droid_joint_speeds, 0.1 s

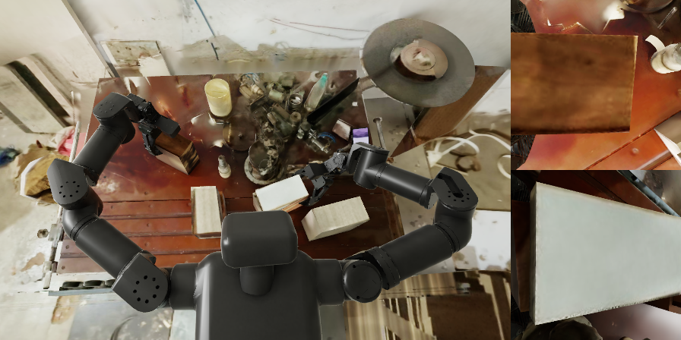R joints 80 -111 -56 -114 -36 0 52, 319 -155 72, -22 60 -77, 94 34 0, 75. L joints -98 54 -103 -72 9 -14 -82, 522 329 136, -6 -10 -99, -85 53 -1, 82. Camera -10 -4 1156, 38 0 -93, -4 -100 -1

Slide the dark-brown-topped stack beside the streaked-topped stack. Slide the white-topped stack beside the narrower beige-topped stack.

[-0.02, 0.06, 0.01, 0.06, 0.00, -0.03, 0.08, 0.47, 0.00, 0.04, 0.00, -0.01, 0.03, -0.17, -0.04, 0.43]
